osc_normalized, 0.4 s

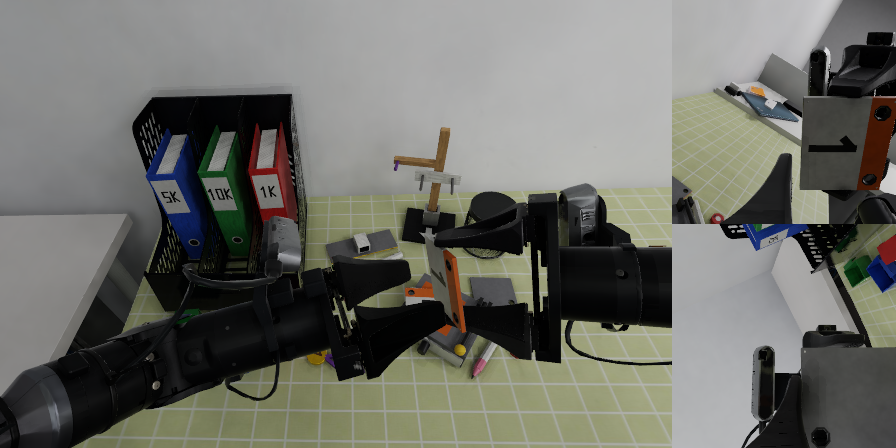R 213 -70 301, 29 90 -34, -46 -18 -87, 72. L 203 -28 298, 23 -97 6, -85 -17 49, 75. Camera 23 24 591, 67 4 -74, 0 -100 -5

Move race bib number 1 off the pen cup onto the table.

[0.000, 0.000, 0.000, 0.000, 0.000, 0.000, -0.31, 0.026, -0.103, 0.004, 0.000, -0.005, 0.003, -0.50]
